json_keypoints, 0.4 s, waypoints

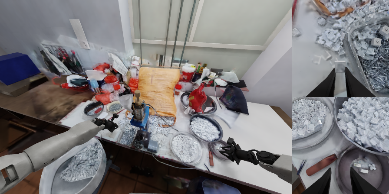R 399 -478 103, 47 39 -79, 64 -77 -1, 36. L 581 339 81, 41 -30 -86, -54 -84 4, 19. Base. Camera 159 58 833, 74 2 -67, 2 -100 -1
{"right": {"points": [342.8, -524.9, 198.0, 381.2, -456.2, 103.2, 416.8, -499.3, 102.8]}, "left": {"points": [532.7, 374.3, 184.5, 570.9, 322.4, 81.4, 591.7, 354.9, 80.0]}, "base": [0.0, 0.0, 0.000]}

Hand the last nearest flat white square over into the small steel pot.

{"right": {"points": [337.3, -438.7, 214.5, 347.1, -341.5, 139.4, 397.3, -365.6, 135.5]}, "left": {"points": [445.1, 368.1, 211.1, 475.4, 294.0, 121.2, 492.3, 304.7, 120.3]}}
